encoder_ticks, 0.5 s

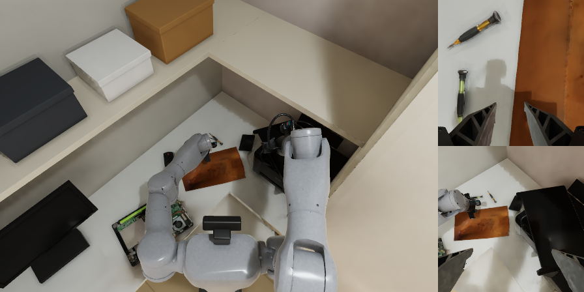R joints -68 96 81 -112 158 52 32, 356 -193 545, 56 10 -82, 15 -99 -2, 82. L joints 21 -79 -7 -39 -12 42 -39, 639 99 56, 42 -2 -91, -85 -37 -38, 30. Camera -179 7 1339, 56 1 -83, 1 -100 0
1275,3144,2971,769,3848,2634,2410,82,2282,1144,1965,1609,1913,2526,1607,30

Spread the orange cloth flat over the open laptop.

1275,3144,2971,769,3848,2634,2410,82,2231,1212,2035,1493,1554,2727,1817,30
